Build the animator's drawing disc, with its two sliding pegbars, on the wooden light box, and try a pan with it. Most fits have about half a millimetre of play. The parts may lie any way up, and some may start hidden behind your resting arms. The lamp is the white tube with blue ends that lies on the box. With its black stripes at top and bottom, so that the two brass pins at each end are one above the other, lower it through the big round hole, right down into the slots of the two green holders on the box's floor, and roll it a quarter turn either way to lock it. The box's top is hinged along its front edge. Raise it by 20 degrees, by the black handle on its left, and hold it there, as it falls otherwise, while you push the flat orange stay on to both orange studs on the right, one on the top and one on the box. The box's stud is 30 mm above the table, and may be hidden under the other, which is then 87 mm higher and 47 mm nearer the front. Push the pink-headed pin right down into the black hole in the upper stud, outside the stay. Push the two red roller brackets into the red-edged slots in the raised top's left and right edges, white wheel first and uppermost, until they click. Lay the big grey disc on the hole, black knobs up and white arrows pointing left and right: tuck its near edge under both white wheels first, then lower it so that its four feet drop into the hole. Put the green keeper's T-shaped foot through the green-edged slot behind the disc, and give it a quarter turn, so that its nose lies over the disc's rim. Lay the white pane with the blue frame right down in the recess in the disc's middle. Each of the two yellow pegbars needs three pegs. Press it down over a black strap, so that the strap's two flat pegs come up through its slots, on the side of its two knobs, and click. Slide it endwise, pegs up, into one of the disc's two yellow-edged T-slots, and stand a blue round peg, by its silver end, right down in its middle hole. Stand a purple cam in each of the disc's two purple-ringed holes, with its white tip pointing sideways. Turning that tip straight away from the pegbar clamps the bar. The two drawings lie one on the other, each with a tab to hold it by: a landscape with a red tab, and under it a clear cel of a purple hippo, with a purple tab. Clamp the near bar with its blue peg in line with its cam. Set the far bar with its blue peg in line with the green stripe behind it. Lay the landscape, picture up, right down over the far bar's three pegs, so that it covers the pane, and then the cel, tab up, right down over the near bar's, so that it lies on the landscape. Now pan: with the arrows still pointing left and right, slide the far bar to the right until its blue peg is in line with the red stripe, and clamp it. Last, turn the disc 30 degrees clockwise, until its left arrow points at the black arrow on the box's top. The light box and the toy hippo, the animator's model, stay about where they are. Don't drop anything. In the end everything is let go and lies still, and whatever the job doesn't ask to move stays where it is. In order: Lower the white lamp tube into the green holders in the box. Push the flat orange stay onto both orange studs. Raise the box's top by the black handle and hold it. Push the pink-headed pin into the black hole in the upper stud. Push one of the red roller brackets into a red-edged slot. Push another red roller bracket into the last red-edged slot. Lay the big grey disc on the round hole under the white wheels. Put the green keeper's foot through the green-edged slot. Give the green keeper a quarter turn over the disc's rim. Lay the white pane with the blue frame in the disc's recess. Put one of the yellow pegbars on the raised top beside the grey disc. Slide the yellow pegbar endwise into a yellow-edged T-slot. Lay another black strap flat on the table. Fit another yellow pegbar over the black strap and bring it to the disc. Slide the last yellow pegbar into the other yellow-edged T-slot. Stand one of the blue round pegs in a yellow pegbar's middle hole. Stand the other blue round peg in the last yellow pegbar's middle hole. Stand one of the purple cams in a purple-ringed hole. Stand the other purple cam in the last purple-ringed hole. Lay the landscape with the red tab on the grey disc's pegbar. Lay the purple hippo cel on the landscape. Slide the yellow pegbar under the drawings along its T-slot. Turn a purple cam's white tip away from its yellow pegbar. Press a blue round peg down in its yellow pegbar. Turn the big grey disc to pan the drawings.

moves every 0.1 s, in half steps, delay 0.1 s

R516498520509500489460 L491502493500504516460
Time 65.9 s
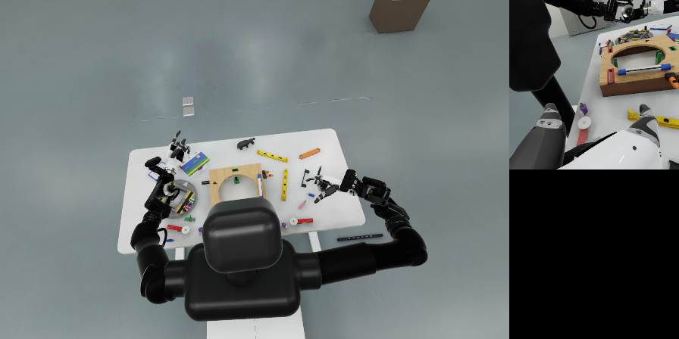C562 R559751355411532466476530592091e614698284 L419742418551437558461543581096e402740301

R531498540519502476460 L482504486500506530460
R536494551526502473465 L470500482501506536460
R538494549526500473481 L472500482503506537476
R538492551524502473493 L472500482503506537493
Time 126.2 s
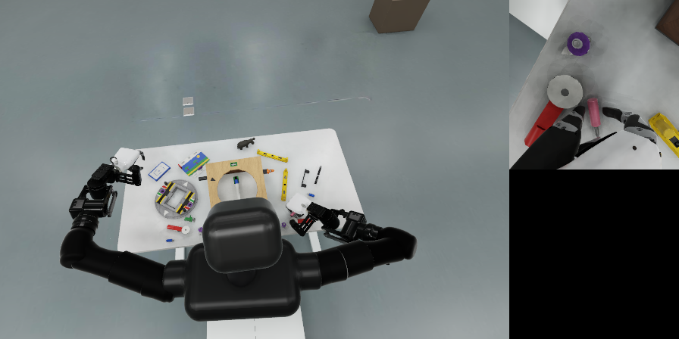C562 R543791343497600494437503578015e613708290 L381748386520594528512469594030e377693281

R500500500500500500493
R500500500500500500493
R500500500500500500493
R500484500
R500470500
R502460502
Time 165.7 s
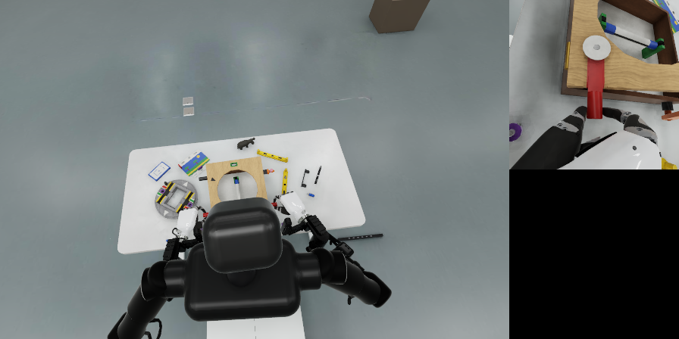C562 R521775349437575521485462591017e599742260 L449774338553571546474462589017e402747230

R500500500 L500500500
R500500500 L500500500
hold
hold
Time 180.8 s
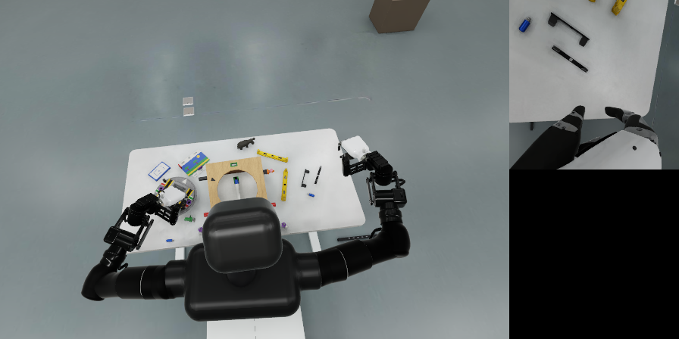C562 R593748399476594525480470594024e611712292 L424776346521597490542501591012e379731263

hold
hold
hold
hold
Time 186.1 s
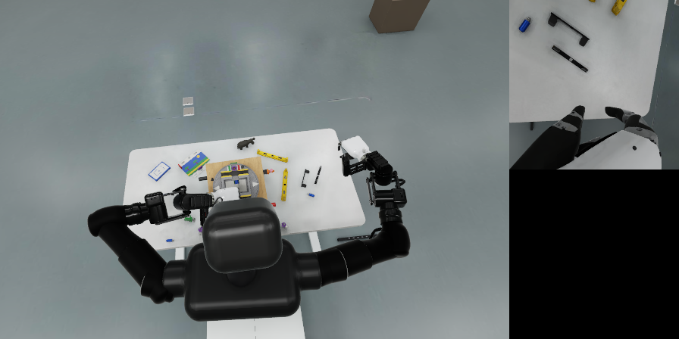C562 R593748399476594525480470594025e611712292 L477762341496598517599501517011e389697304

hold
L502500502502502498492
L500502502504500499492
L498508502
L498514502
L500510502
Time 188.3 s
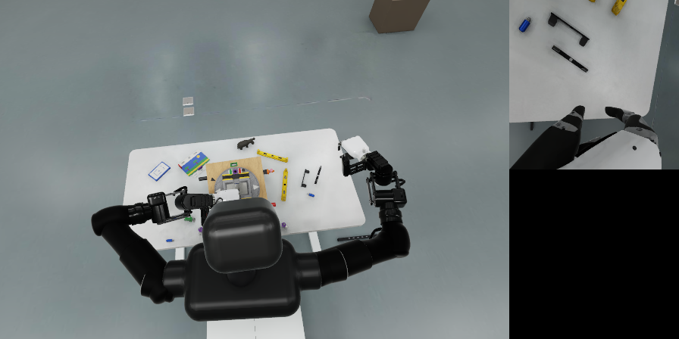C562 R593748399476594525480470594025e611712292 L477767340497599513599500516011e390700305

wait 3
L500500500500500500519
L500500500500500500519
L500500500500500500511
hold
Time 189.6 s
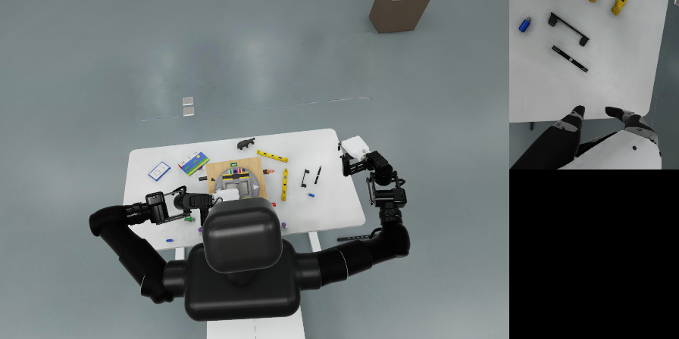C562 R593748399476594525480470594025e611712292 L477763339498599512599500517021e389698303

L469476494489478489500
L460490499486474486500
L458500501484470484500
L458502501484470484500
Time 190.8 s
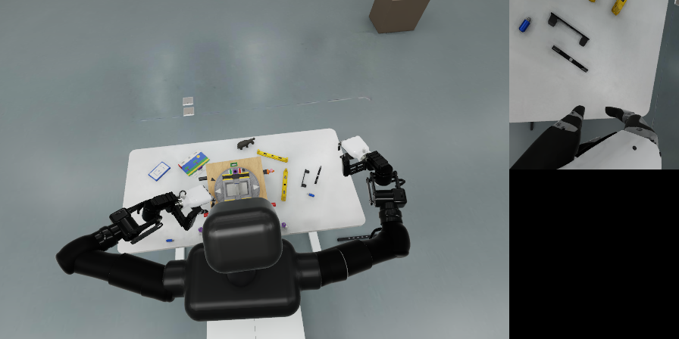C562 R593748399476594525480470594025e611712292 L455760337532594487569486571021e375697277

L456518498482470486500
L456518498484470486500
L456518498484470484500
L454520498484470484500
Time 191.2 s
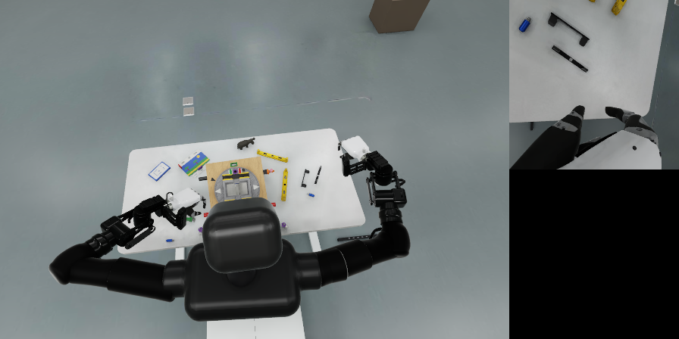C562 R593748399476594525480470594025e611712292 L447763337546587484551488585021e374695271

L454522498484470486500
L456524498482470486500
L456524498484470484500
L456526498484472484500
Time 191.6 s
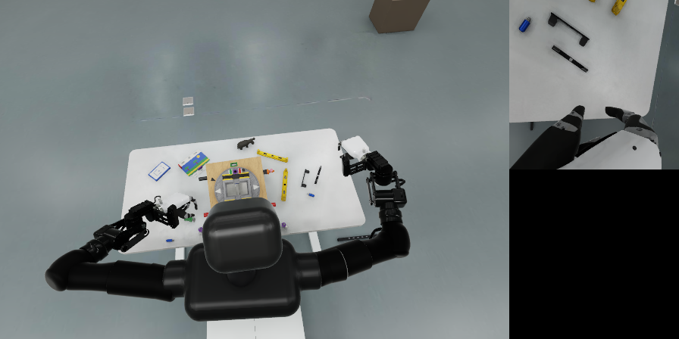C562 R593748399476594525480470594025e611712292 L438767338560579486530494595021e374694267

L456528496482472486500
L456530498484470486500
L460530497486472486500
L466530496487478488500
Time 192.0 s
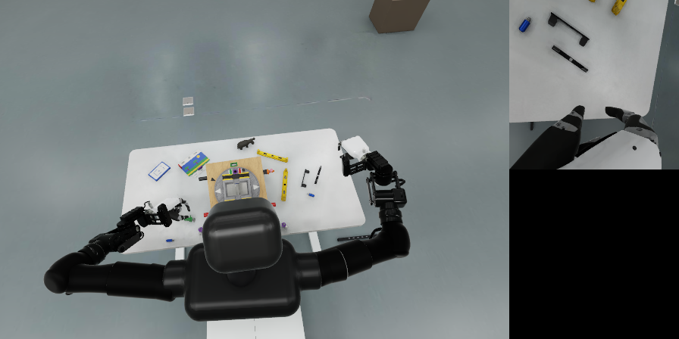C562 R593748399476594525480470594025e611712292 L430773338571570491510504599021e374694265

L474526497489484491500
L486516498495490495500
L496514499
L500516500
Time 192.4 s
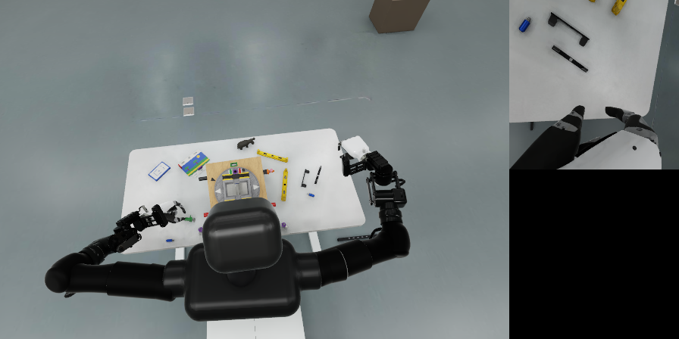C562 R593748399476594525480470594025e611712292 L425777337575565494500509600021e374695266

L500518500
L500518500
L500516498
L500516498
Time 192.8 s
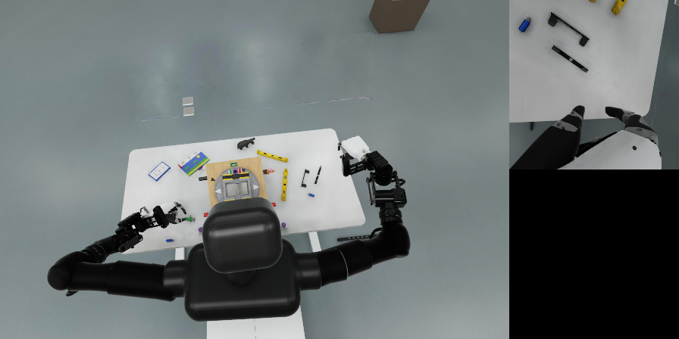C562 R593748399476594525480470594025e611712292 L425780338575565494499509600021e374697267

L500514500
L500510500
Le499510494
Le499508494
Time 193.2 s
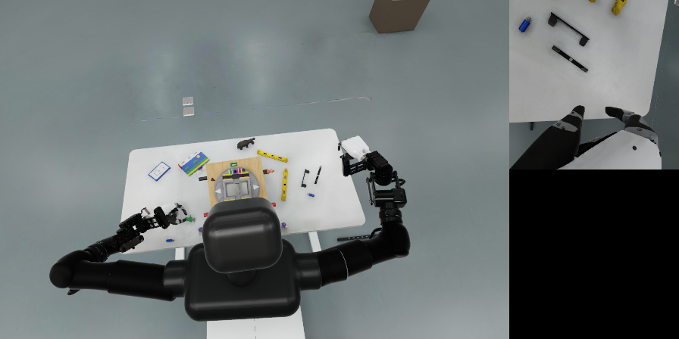C562 R593748399476594525480470594025e611712292 L425782338575565494500509600021e373698268

L499504496
hold
hold
hold
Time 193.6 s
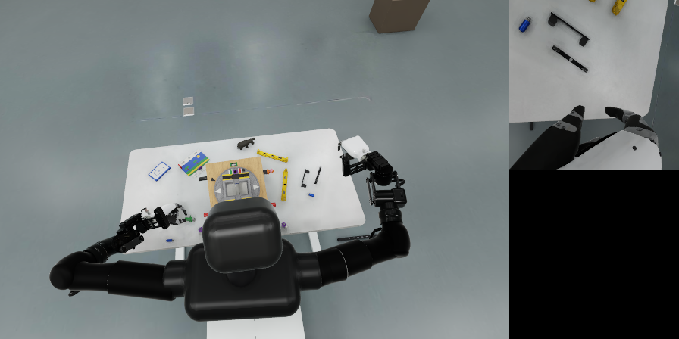C562 R593748399476594525480470594025e611712292 L425782337575565494500509600021e373699267

hold
hold
L500506500
L500512498
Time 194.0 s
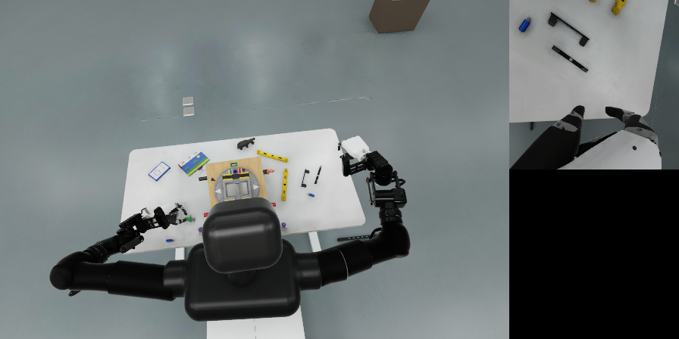C562 R593748399476594525480470594025e611712292 L425782337575565494500509600021e373699268

L500514498
L502514498
L502514498
L502514498
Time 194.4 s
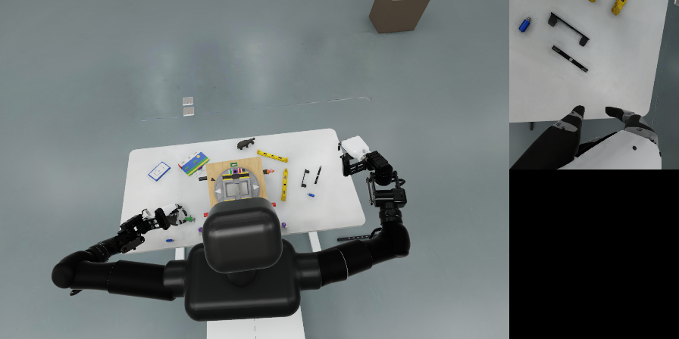C562 R593748399476594525480470594025e611712292 L425785337575566494499509600021e373701268

L502508498
hold
hold
hold
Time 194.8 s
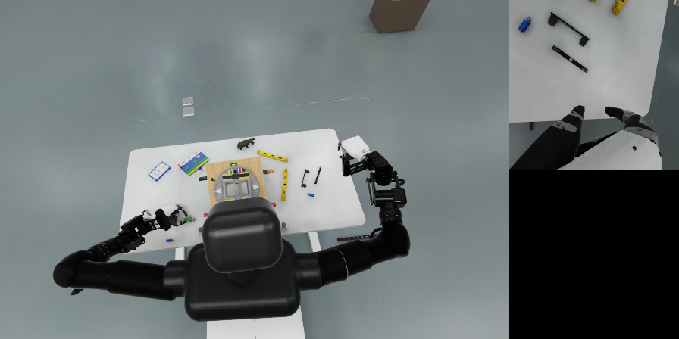C562 R593748399476594525480470594025e611712292 L425786337575566494499509600021e373701269

L502500500500500500477
L502500500500500500477
hold
hold
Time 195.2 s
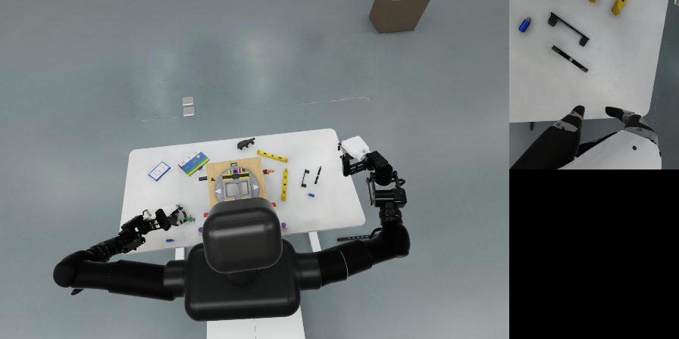C562 R593748399476594525480470594025e611712292 L425786337575566494499509600007e373701269

hold
L500484500
L500470500
L498462502
L496460501
L496476503
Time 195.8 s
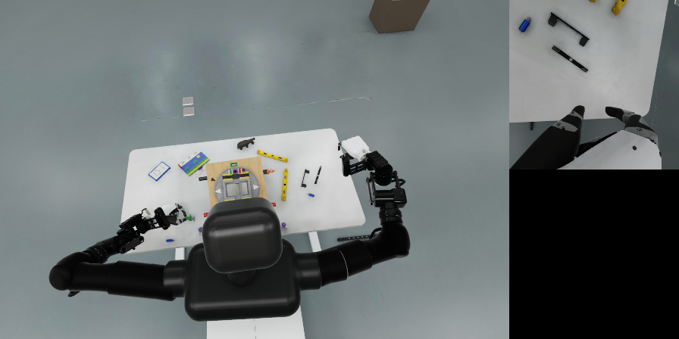C562 R593748399476594525480470594025e611712292 L426781337575565494500510600007e373698267

L496490503
hold
hold
Le497512490
Le497526475
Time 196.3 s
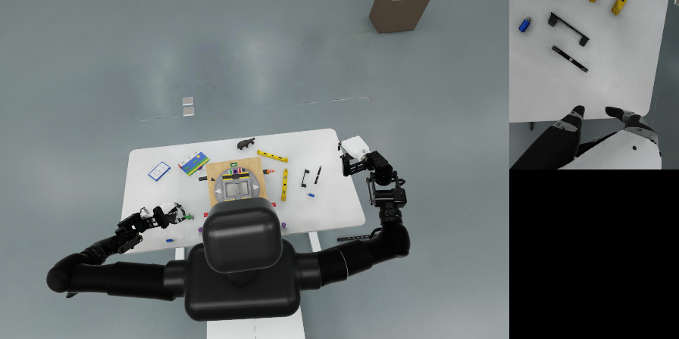C562 R593748399476594525480470594025e611712292 L426778337575566495500508600007e373697265

L497508492e496538467
L498514486494500499497e499550460
L496518483492500499497e502562450
L490520483492498501497e507574442
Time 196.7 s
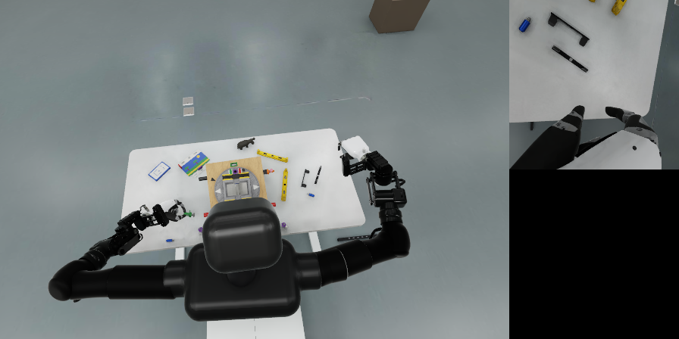C562 R593748399476594525480470594025e611712292 L427776339576565495501506600007e373703260

L484520484494496503497e512582437
L480518483494496503497e518586436
L478518485494494503497e524586441
L475518487496492503497e529578449
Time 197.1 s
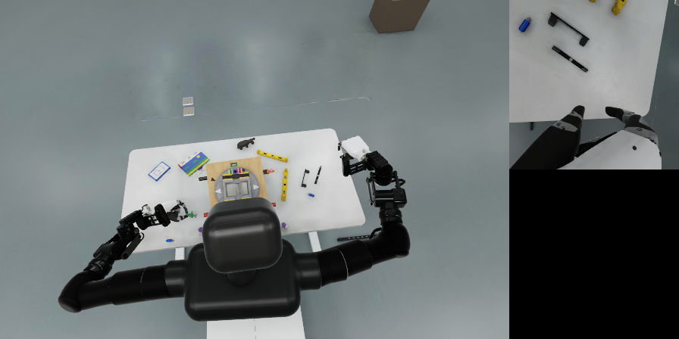C562 R593748399476594525480470594025e611712292 L428777339576564493503507600007e375716254

L475516487496492503497e532568458
L474514486494492503497e533564464
L471514488495492505497e536562468
L469516488495492505497
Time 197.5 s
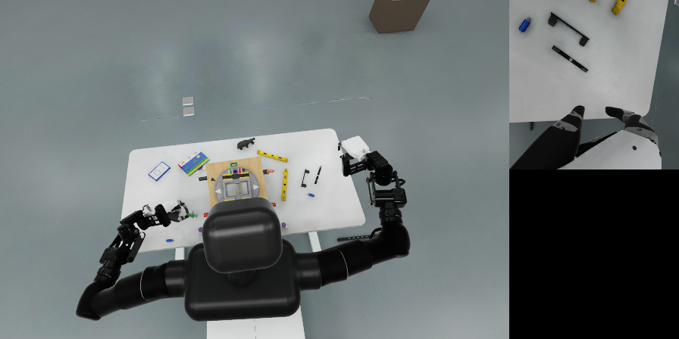C562 R593748399476594525480470594025e611712292 L429777339577564493504507600007e380730249

L469514488493490505497
L474516486493494505497
L483510490
L491506495
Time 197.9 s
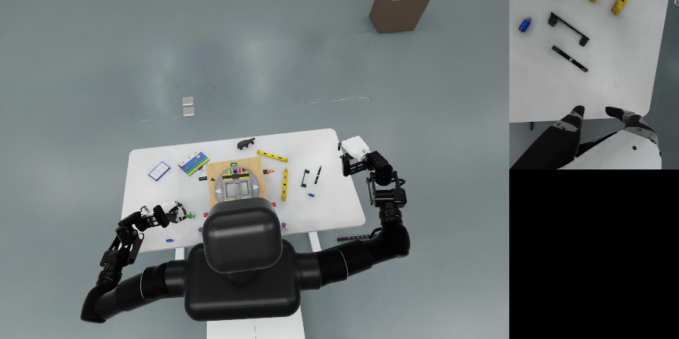C562 R593748399476594525480470594025e611712292 L426778338576565494501509600007e382732247

L494504497
L496502498
hold
hold
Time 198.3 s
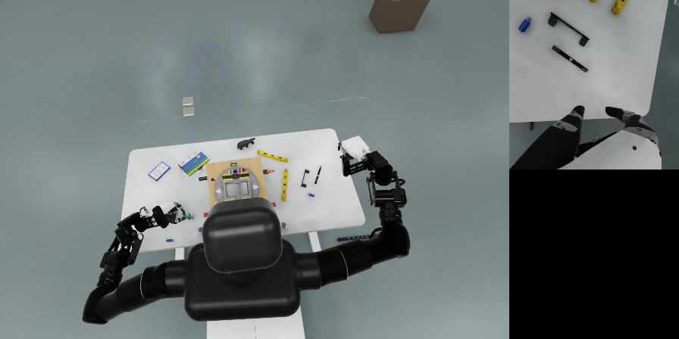C562 R593748399476594525480470594025e611712292 L425779337576565494500510600007e382733246

hold
hold
L509470509505506507497
L520440517510512513497
L531426528518520518497
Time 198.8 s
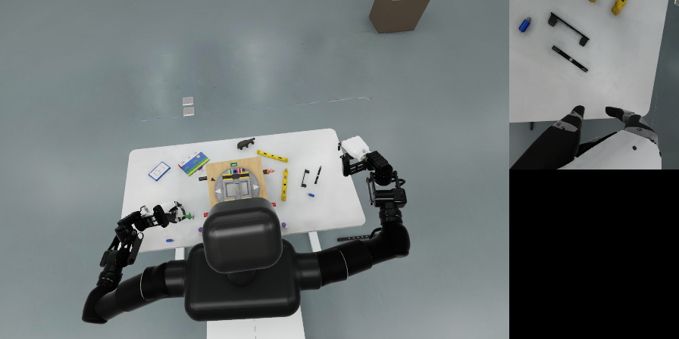C562 R593748399476594525480470594026e611712292 L427775338574567493502508600007e382733247

L536434533521524523497
L538440535521526525497
L540444535521526525497e480470562
L540448537523524525497e484468564
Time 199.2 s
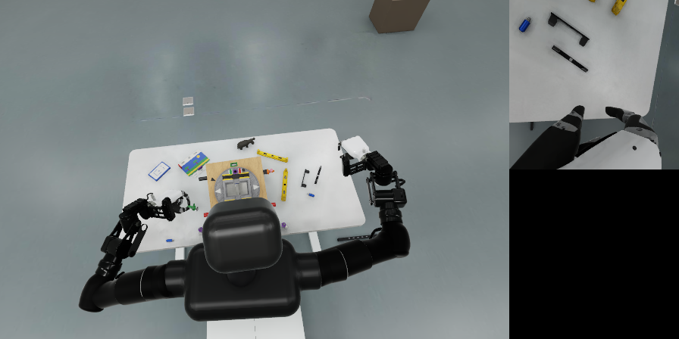C562 R593748399476594525480470594026e611712292 L434763344561579492518497598007e379730257

L538450537523524525497
L538452537521526523497
L540452537521526523497
L542456538521524523497e503472569
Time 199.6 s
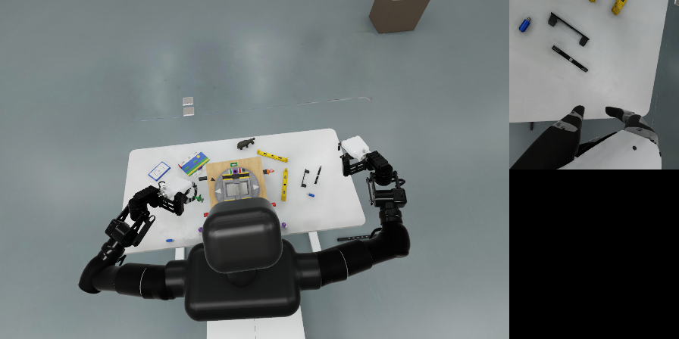C562 R593748399476594525480470594026e611712292 L442754350544590494537488592007e377726270

L544458536521524521497e505464567
L538460537523524523497
L540464537521524523497
L544466536521526523497
